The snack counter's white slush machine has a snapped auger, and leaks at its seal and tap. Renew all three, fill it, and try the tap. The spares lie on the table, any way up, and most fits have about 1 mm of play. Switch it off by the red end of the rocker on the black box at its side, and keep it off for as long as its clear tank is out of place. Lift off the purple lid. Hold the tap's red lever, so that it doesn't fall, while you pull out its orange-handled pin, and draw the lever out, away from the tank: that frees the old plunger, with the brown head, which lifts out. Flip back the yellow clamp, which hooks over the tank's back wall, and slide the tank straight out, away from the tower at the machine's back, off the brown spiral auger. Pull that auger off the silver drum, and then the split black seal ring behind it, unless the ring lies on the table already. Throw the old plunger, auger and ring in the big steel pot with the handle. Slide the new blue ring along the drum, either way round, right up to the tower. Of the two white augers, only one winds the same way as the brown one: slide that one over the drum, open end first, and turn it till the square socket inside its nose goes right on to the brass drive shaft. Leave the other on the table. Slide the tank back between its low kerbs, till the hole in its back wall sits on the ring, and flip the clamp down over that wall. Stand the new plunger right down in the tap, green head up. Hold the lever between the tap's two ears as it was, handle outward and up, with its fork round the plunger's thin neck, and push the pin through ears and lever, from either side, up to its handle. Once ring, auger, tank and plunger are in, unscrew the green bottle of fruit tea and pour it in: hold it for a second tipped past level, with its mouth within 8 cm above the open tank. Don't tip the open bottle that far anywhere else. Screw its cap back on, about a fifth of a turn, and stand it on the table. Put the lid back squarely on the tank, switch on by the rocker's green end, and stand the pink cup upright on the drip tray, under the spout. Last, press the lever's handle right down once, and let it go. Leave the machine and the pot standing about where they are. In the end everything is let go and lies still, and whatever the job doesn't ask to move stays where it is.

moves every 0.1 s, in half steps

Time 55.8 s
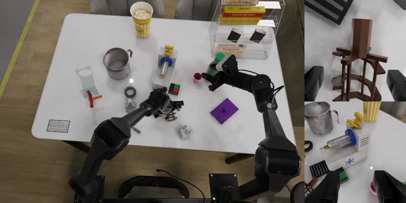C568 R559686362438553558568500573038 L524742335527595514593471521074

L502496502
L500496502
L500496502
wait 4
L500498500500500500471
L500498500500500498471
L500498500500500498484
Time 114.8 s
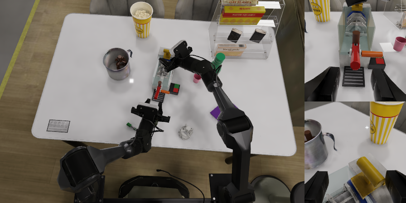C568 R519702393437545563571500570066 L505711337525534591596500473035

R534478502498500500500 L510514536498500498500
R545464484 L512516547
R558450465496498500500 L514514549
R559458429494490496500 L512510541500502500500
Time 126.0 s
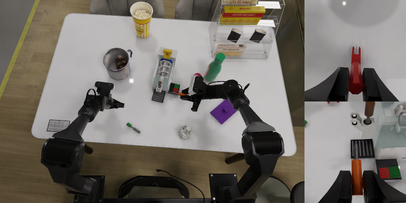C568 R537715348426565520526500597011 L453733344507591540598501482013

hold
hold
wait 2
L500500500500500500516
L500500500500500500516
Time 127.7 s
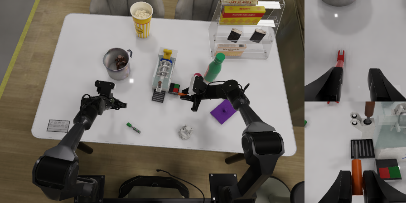C568 R537715348426565520526500597011 L462718342518584551597494476028

L634424550569516471500
L630434550565514473500
L606444543557508479500
L586456538549504484500
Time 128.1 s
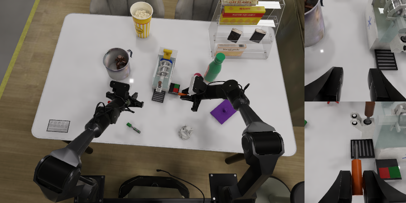C568 R537715348426565520526500597011 L482712347533563571593490466028

L579454528553496487500
L581446520564490489500
L597448517570484489500
L607452517571482487500
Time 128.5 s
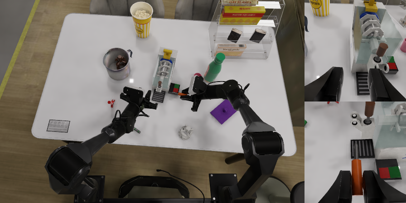C568 R537715348426565520526500597011 L497710349533540585594493467028

L595474514560482493500
L579484510550482496500
L547474512536486496500
L523460511528492497500
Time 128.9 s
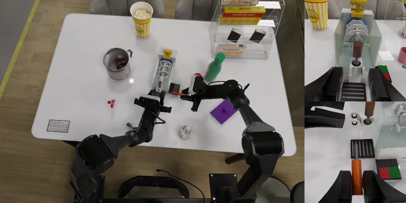C568 R537715348426565520526500597011 L508714350527526593596498473028

L509450512522498497500
L507446512520500497500
L508448510520500497500
L508448510520500497500
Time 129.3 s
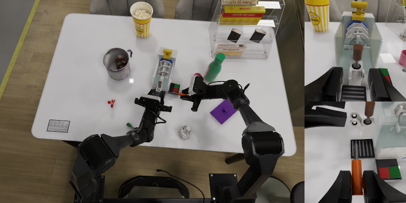C568 R537715348426565520526500597011 L508714350525524594597499474028

L506456508518500497500
L506468504512502497500
L506480500506502500500
L506488498
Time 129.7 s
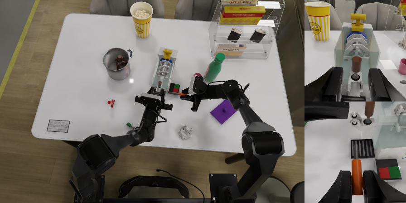C568 R537715348426565520526500597011 L509709351525518595597500475028

L502492498
hold
hold
hold
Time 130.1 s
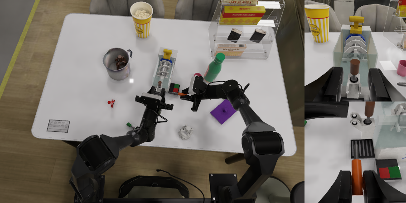C568 R537715348426565520526500597011 L509708351525517595597500474028

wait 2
L503514518
L508522536498500500500
L512524549
L513526555
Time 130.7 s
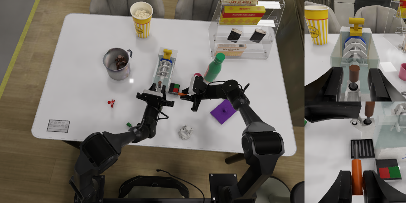C568 R537715348426565520526500597011 L511709356525516595597500474028

L510524546
L508520538498502500500
L505516522
L503512512
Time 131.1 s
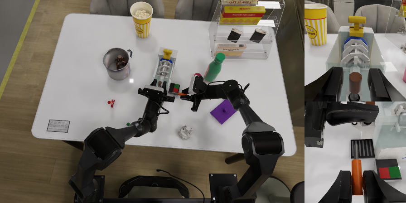C568 R537715348426565520526500597011 L512711362526516595597500474028

L500510506
L500508504
L502508504
L500508502
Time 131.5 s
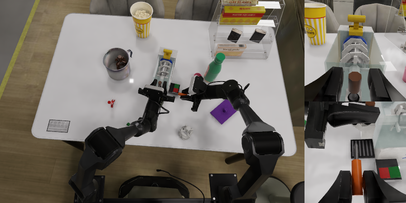C568 R537715348426565520526500597011 L512711362526516595596500474028

L500506502
hold
hold
hold
hold
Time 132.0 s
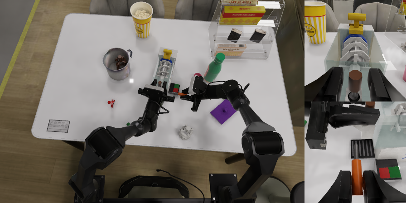C568 R537715348426565520526500597011 L512712362526517595596500474028

L500498500500500500479
L500498500500500500479
L500498500500500500490
L500500500500498500493
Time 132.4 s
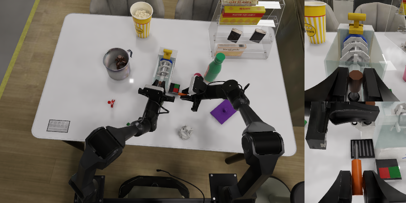C568 R537715348426565520526500597011 L512712362526517595596500474015

L500500500500498500493
L500498500500500500493
L500482500
L502466498
L502450498498502500490
L502434498
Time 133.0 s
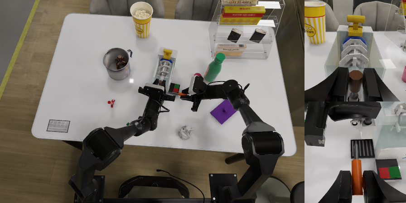C568 R537715348426565520526500597011 L512710362526519595596500473015

L502428498
L502428498
L482426493500504498490
L465422486496508498490
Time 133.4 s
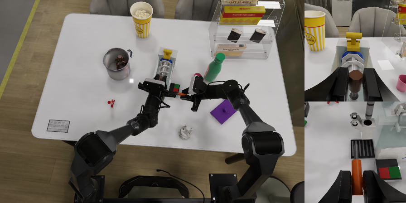C568 R537715348426565520526500597011 L512698362528519594596498472015

L428426495486510497490
L398440509478512499490
L395462533474512501490
L410478548472510503490
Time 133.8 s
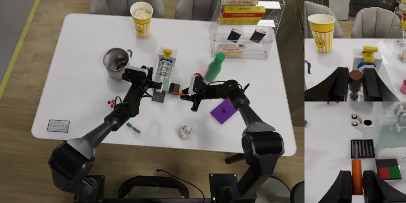C568 R537715348426565520526500597011 L496687366532527591595493469015

L432490549476508503490
L444490547480504501490
L436500539478500503490
L424510538474496505490
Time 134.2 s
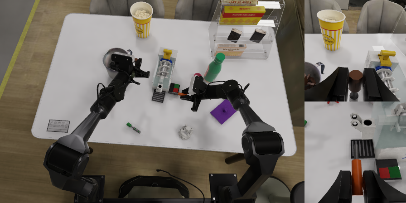C568 R537715348426565520526500597011 L485684374533537587594491468015

L402524543466492508490
L386530549462488510490
L395542569463484512490
L410550582465482512490
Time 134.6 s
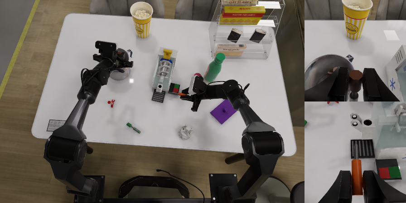C568 R537715348426565520526500597011 L466688384523554581597494476015

L440560581474480507490
L461568570484482507490
L484572543492488502490
L493574522498494500490
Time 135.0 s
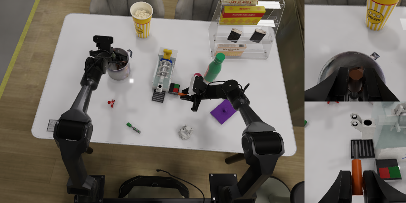C568 R537715348426565520526500597011 L459699394513563577599499484015

L498568508500498500490
L500566500500500500490
L502542498
L502518496
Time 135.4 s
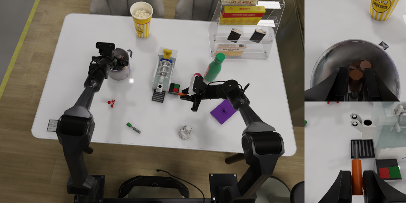C568 R537715348426565520526500597011 L458712395511564576599500485015

L504498498
L506490498
L506490496
L506490496
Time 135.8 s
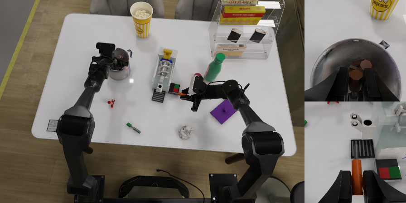C568 R537715348426565520526500597011 L458712395511564576599501485015

L504490496
L504490498
L502488498
L502490500
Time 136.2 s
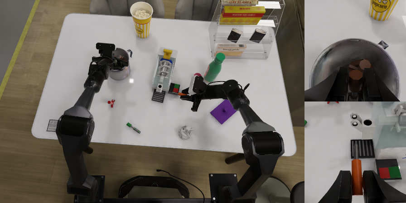C568 R537715348426565520526500597011 L458712394512564576599500485015

L502494500
hold
hold
hold
L500500500500500500521
